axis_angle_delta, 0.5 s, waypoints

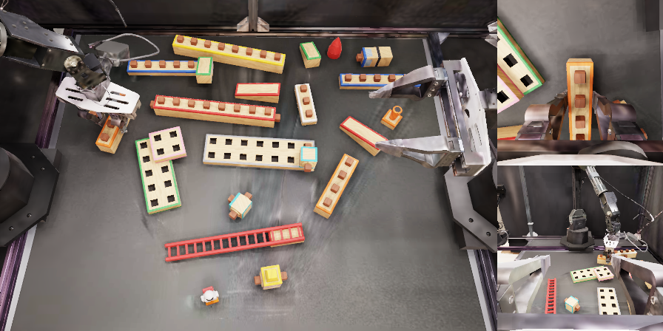R 8 -165 299, 1 100 -5, 100 -1 0, 68. L 152 283 24, -1 0 -100, 25 97 0, 31. Camera -254 2 729, 41 0 -91, 1 -100 0

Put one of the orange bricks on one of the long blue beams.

right position: 0.0 0.0 0.0; rotation: 1.00 0.05 -0.03 0.1
left position: 1.9 -0.8 3.5; rotation: 0.73 -0.38 -0.57 0.5; gripper: 0.0
